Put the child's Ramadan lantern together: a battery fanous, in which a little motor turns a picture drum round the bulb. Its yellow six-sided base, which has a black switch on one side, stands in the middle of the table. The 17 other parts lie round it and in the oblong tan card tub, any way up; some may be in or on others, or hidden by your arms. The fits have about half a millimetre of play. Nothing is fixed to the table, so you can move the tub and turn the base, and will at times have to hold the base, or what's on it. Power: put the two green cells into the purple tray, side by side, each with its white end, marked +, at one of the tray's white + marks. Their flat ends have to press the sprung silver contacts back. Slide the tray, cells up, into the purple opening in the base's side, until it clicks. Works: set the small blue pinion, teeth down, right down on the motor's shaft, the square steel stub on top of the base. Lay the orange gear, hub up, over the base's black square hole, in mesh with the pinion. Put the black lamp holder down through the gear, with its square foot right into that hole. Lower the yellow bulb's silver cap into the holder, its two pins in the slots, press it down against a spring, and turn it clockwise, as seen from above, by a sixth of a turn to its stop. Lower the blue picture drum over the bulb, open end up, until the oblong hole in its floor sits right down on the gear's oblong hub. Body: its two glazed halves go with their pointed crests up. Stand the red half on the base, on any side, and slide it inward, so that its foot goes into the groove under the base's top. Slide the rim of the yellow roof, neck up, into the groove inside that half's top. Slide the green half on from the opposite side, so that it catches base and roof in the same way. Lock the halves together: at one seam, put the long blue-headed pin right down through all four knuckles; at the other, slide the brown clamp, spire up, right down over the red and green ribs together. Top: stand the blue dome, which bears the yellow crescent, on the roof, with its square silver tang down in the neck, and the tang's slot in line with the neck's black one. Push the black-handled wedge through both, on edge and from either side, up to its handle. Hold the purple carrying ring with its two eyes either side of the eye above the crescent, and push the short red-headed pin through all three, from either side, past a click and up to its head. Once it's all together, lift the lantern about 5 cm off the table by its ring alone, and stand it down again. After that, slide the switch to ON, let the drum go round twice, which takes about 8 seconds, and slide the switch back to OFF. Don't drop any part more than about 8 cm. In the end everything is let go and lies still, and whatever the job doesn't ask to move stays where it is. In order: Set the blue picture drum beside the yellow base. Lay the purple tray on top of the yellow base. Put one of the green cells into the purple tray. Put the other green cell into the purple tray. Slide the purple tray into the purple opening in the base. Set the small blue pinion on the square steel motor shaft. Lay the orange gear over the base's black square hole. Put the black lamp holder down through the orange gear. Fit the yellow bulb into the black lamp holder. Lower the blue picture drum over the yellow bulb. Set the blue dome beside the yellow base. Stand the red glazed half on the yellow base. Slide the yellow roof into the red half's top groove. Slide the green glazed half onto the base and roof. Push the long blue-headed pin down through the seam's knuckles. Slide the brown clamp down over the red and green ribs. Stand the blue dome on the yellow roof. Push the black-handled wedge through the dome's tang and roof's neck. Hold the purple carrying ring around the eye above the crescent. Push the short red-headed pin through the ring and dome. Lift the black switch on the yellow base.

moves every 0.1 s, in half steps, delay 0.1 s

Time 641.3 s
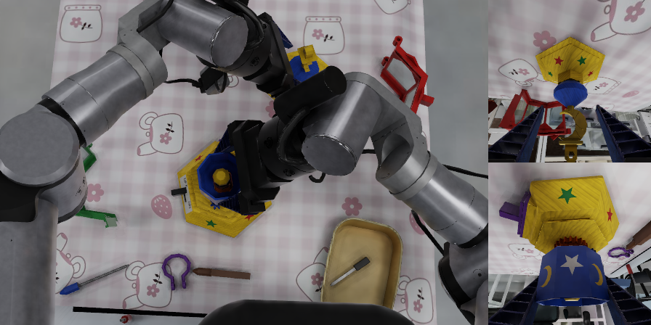C577 R489719294449586493514500401074e577672259 L522721342548587513473500596073e447642282

R500514500
R498510498
R498506498
hold
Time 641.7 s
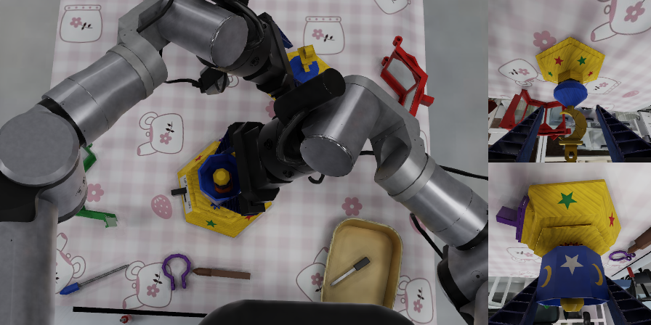C577 R489721294449586493514500401074e577673258 L522721342548587513473500596073e447642282

hold
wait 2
R500502500500500500514
R500502500500500500511
R500502500500500500509
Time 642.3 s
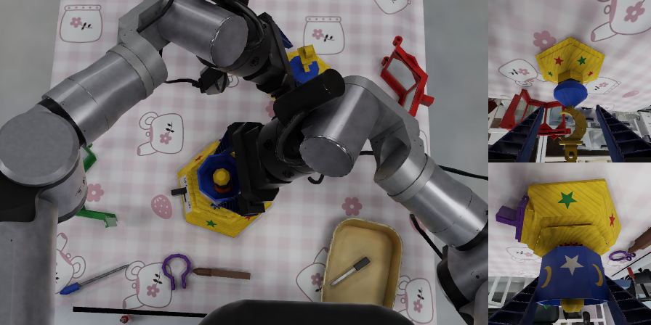C577 R488722294449586493514500401079e577673258 L522721342548587513473500596073e447642282

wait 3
R504494501
R506490501
R516474503
R522460503
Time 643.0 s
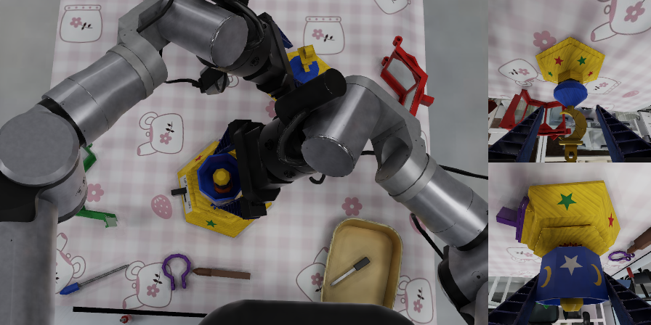C577 R489721294449586493514500401084e577672258 L522721342548587513473500596073e447642282

R521460507
R517464505
R510480504
R504492503
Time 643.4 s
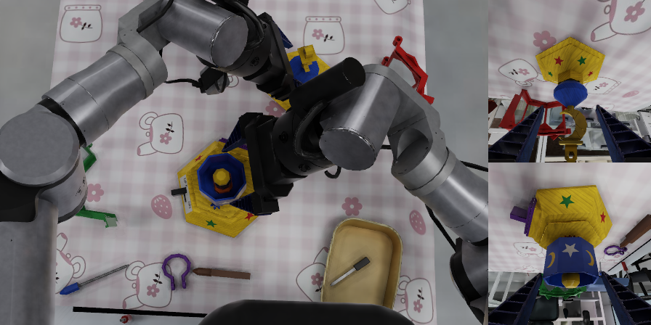C577 R493714294449586493514500401084e580670259 L522721342548587513473500596073e447642282

hold
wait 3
R508484499
R514474500
R507468483
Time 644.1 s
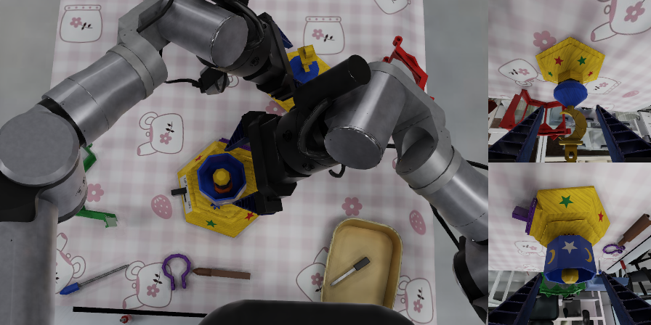C577 R495712294449586493514500401084e581669259 L522721342548587513473500596073e447642282

R497470467
R496474465
R499480471
R496488477
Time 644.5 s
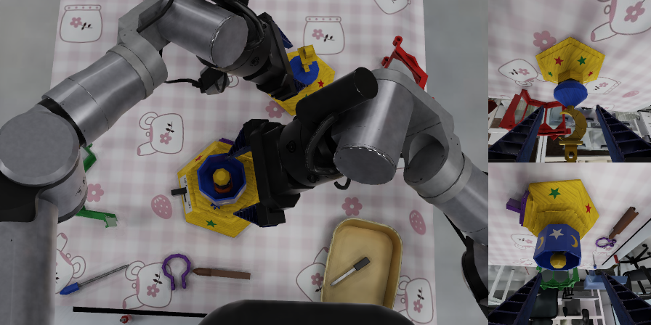C577 R495706289449586493514500401084e583668258 L522721342548587513473500596073e447642282

R495492481
R497494483
R498496488
R498498489
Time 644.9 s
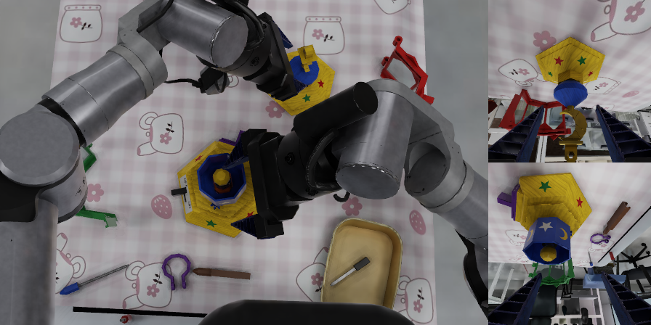C577 R494704285449586493514500401084e584669258 L522721342548587513473500596073e447642282

R498500489
R500500490e506492503
R500500490e507490505
R497498491
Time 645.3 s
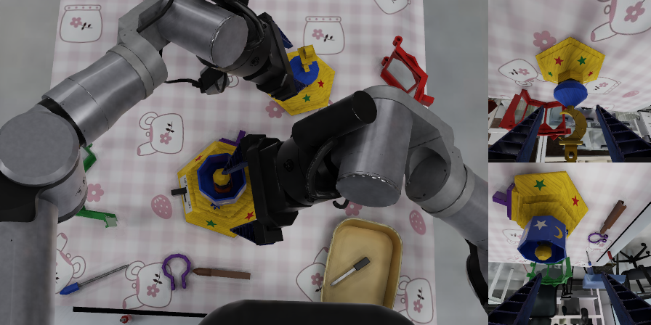C577 R493704283449586493514500401084e585668258 L522721342548587513473500596073e447642282

R497498495
hold
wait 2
L504508503
L508516503
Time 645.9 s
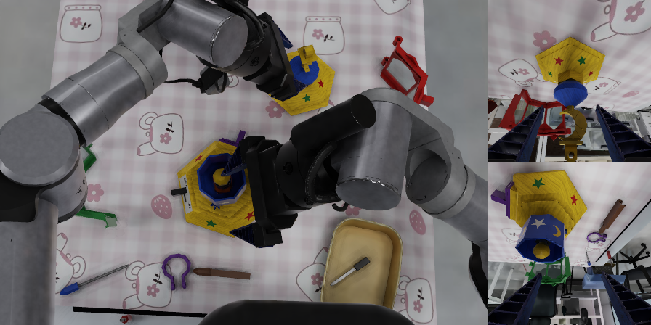C577 R493703282449586493514501401084e585668258 L522721342548587513473500596073e448642282

L514524502
L515524505
L512520504
L508514503
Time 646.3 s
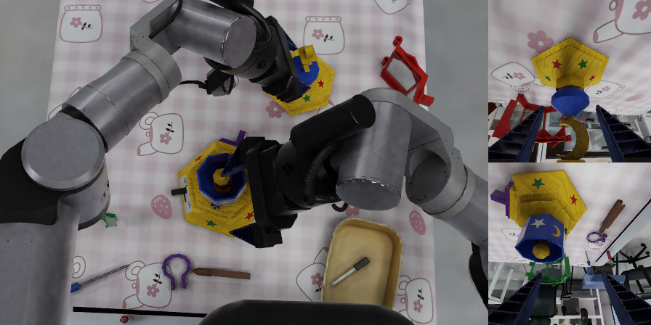C577 R493703282449586493514501401084e585668258 L525725343548587513473500596073e453645281

L506512501
L508510501
L506508501
L506508501e509506495
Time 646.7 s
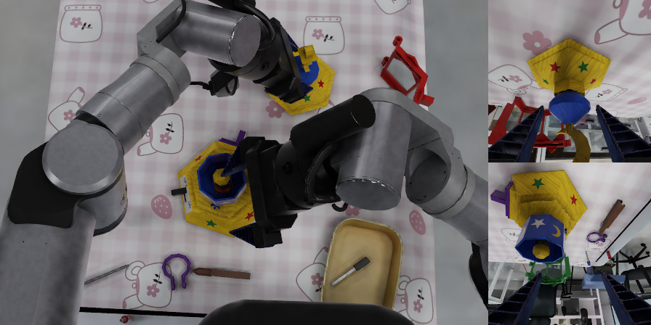C577 R493703282449586493514501401084e585668258 L526728343548587513473500596073e457647280

L506508501
L504506501
L502504500e500502498
L504506499e502504498
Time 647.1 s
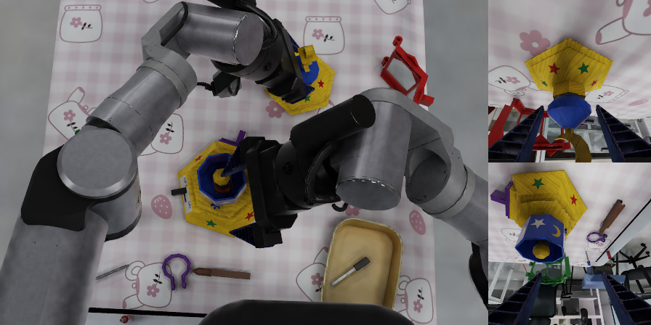C577 R493703282449586493514501401084e585668258 L527730344548587513473500596073e461648279

L504504499
Le494500501
L502498500500500498460e489500502
L502500498500500500460e489500502
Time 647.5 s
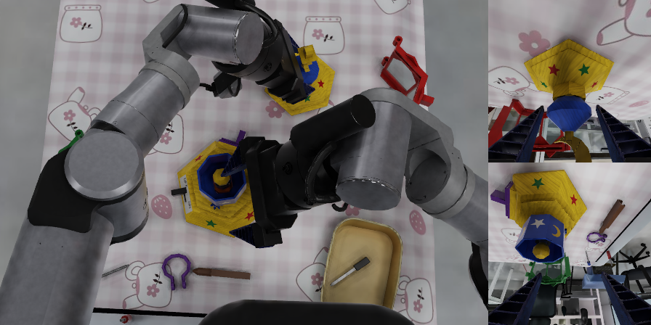C577 R493703282449586493514501401084e585668258 L527730344548586513473500596066e463649278

L500500498500500500460
L500500500500500500460
L500500500500500500460
L500500500500500500460
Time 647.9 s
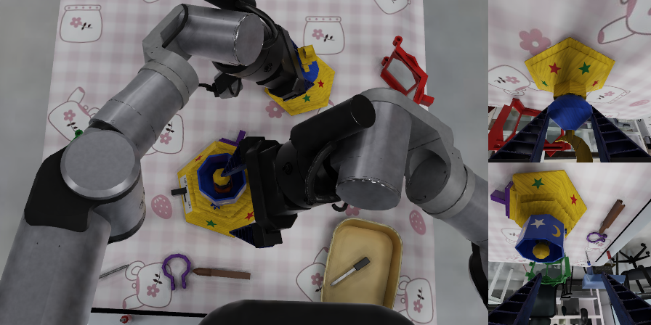C577 R493703282449586493514501401084e585668258 L527730344549586513473500596054e462649279

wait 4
R515500506 L500496500
R530500515500504502500 L500492500
R550500526501508504500 L500486500
R562500530501508504500 L502480500
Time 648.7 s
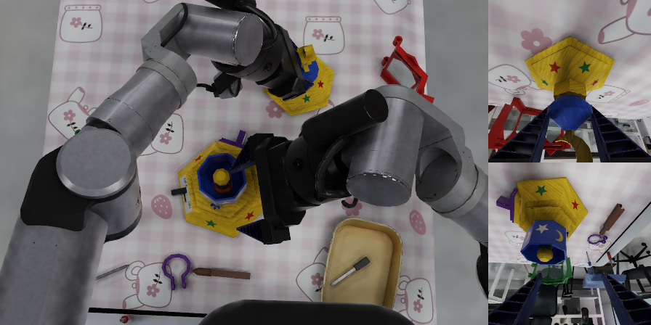C577 R497703284448585494513501401084e588667256 L527729343549586513472501596054e461648279

R564500532499510504500 L502478500
R562500532501510506494 L502478500
R564500532501512506494 L502476500
R568500533501512506500 L502474500
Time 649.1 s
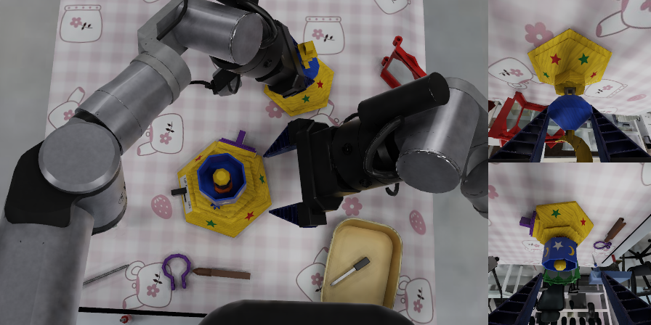C577 R510703290445583498507502400081e597666250 L527725343549586513472501596054e457646280

R547500524501508504500 L502482500
R547500524499510506488 L492480499
R556498529501512508488 L482474497
R569502535501514506493 L478468498502504500490
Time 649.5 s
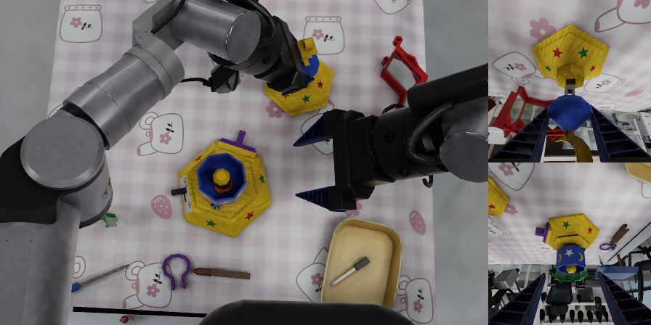C577 R519703294441581501502502400074e602665245 L526722343549586513472501596054e454644281

R545500521501510506500 L489478494
R547500524499510506487 L473480492498504500490
R558500528501510506487 L453478488498506500490
R569502535501514506493 L441474491498506500490
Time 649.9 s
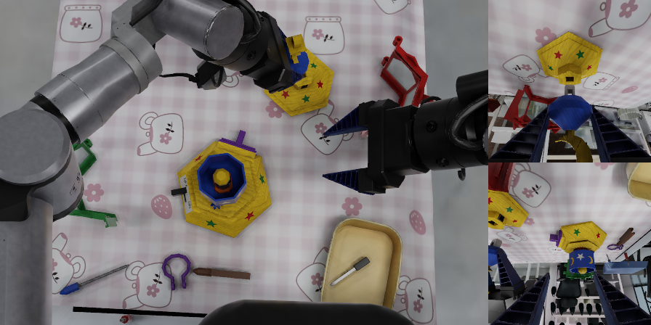C577 R531703301437577506493502400059e606664240 L520717342549587512475501597054e445640283

R547502522499510506500 L465484488498506500490
R547500524501510506487 L461490488498508500490
R558498528501512506487 L446492483498510498490
R570500533501514506493 L431494489498508498490
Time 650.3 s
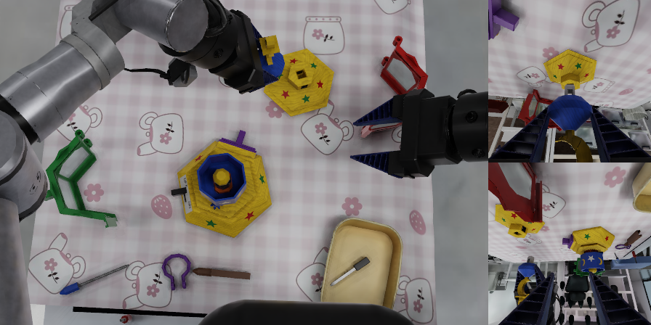C577 R542703306434574512485503401047e608664237 L509714340549587508480502598054e435638282

R547500522501510506500e499504496 L458496487498508500490
R547504522499510506490 L457496489498508500490
R556506527501510506490 L445496487500510498490
R566504531501512506494 L429500489500510498490e452512482
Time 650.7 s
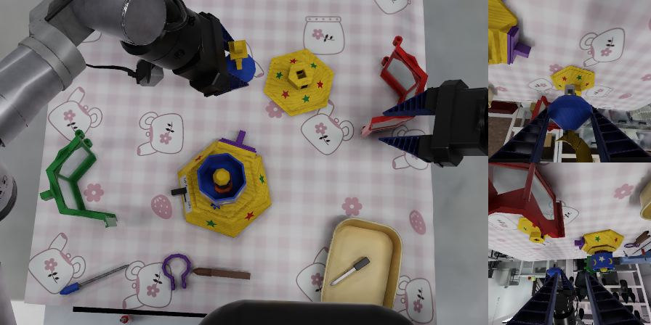C577 R553703312431571517478502402037e609664236 L497713338550587504486503599054e427638280

R545502521499508504500 L456500487500508498490e472512487
R543514521499508504500 L457502491500506500490
R550524526501508506500 L445506489502512500490
R558532528499510506500 L431510489502510500490
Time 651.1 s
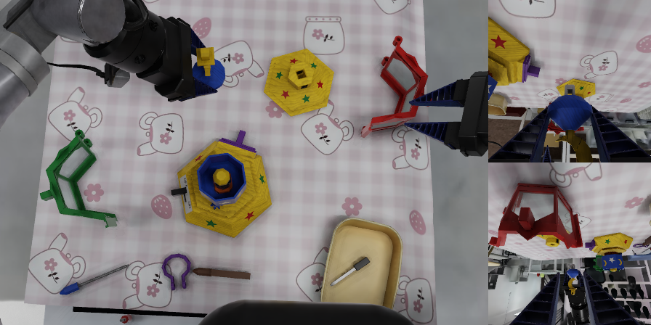C577 R564706317430568522472502404034e609663238 L486714335550586501494502600054e419639277

R536518518499506504500 L457506493
R532522515499506504500 L467520493500504498490
R539532520501506504500 L461536490500508498490
R544538519497506504500 L449544490500504500490
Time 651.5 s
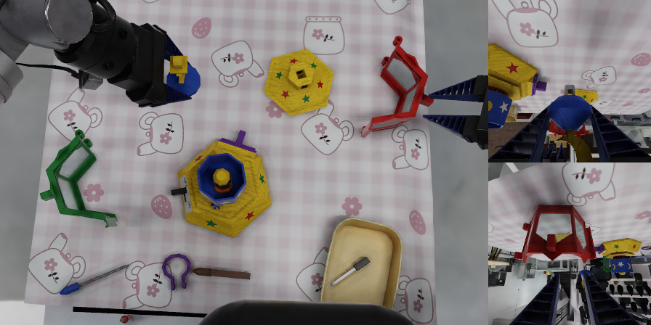C577 R573711322429566526467502405034e607662242 L475718333550586499500501600054e415641275

R528526513 L470524495500502500490
R517516507500504502500 L480522499500502500490
R514514504 L484524499
R512512504 L485526495
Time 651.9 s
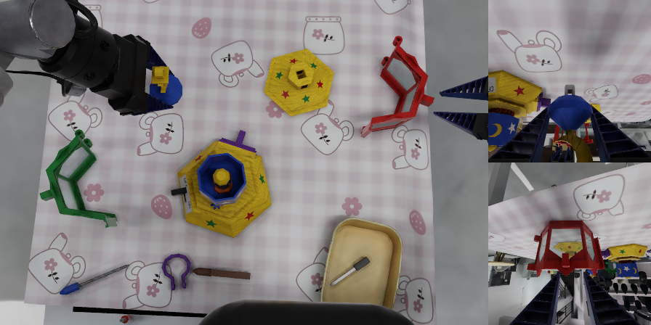C577 R578716324429565527465501406034e604659248 L469724332550587499502501600054e414644274

R509508506 L488520498500502500490
R508508501 L492514499
R504506501 L494510499
R504506501498500502500 L496510499
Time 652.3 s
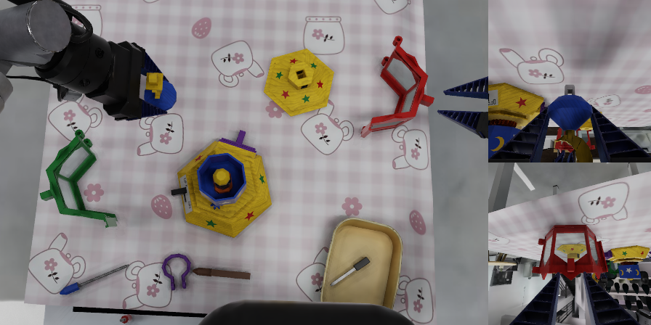C577 R580717325429564528464501407034e603658252 L466728331550587498503501600054e415646273

L500506500
Re503502496 L500504500
Re506508489 L500506500
Re506508489 L500508500
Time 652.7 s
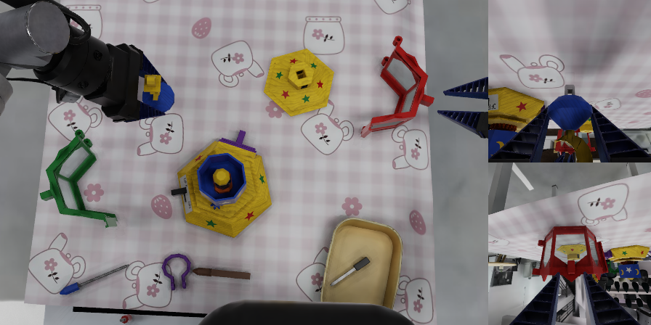C577 R580718325428564527464500407034e601656255 L465730331549587498503501600054e415647273

Re506508489 L502508500
Re506508487 L502504500
Re506508489
Re506508489
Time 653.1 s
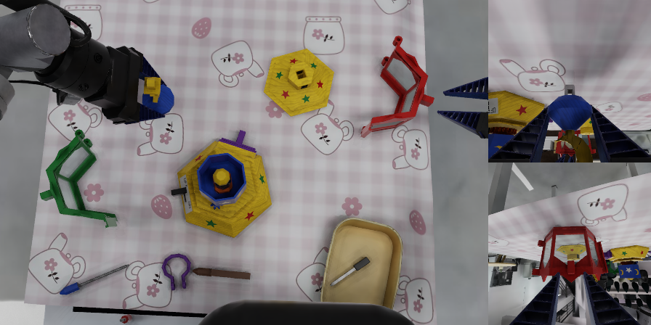C577 R581718325428564527464500407034e601656255 L465732331549587498503501600054e416648273

Re506508489
Re506508489
Re506508489
Re506508489
Re506508489 L502506500502502498490
Re506508489 L502510500
Re506508489 L500510500
Re506508489 L500508502500500498490
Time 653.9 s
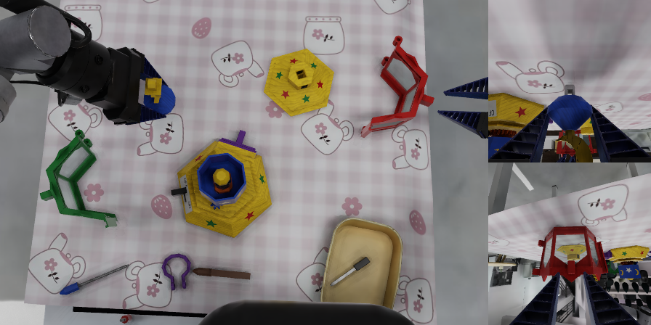C577 R581718325428564527464500407034e601656255 L465733331550586498504500600054e416649273

Re506508489 L500508500
Re506508489 L498510498498500498490
Re506508489 L500508498
Re506508489 L498506500
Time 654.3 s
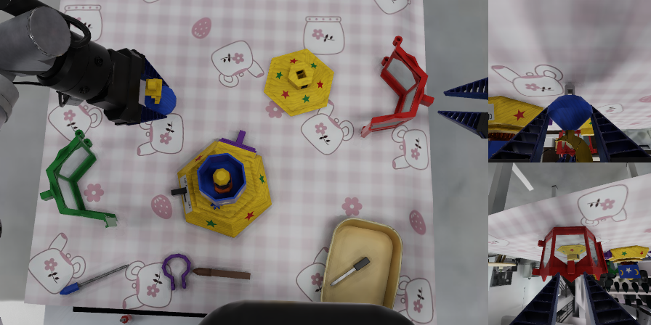C577 R581718325428564527465500407034e601655255 L465734331552586498504499600054e418650273

Re506508489 L500504500
Re506508489
Re506508489
Re506508489
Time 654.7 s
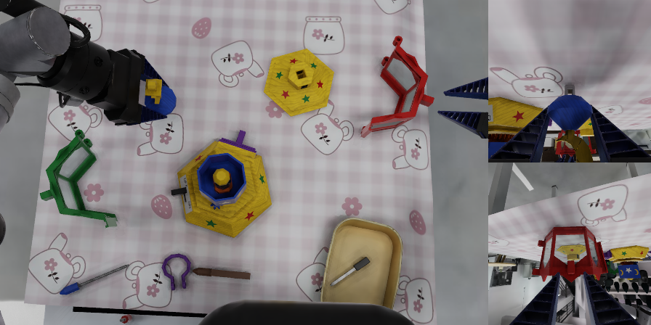C577 R581718325428564527465500407034e601655255 L465735331552585498504500600054e418651273

Re506508489
Re506508489
Re506510489
Re506510489
Re506510489
